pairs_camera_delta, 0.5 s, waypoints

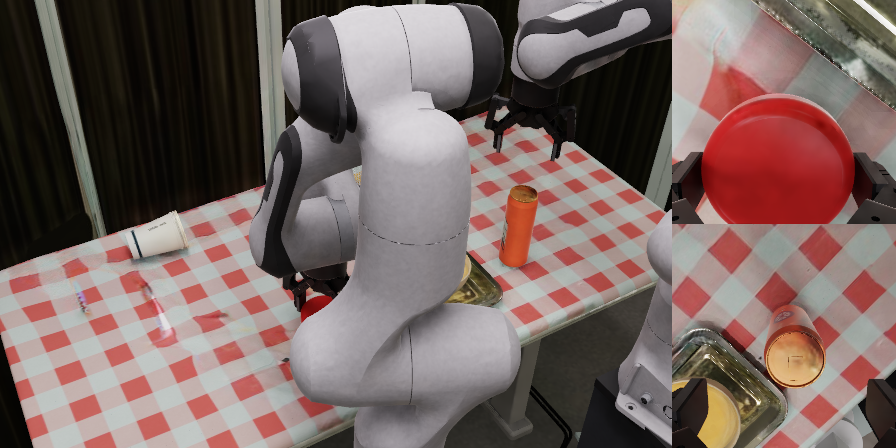R 324 -124 1458, 1 78 63, 95 18 -24, 85. L -19 148 1420, 0 77 64, 90 28 -34, 77. Camera 1059, 0 -78 -63

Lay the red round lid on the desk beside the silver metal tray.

R: position x=+0 y=+0 z=-2 rotation rx=+0.0 ry=-0.3 rz=+0.1 grip=-1 | L: position x=+0 y=+6 z=+12 rotation rx=-0.5 ry=-1.2 rz=-1.0 grip=-40
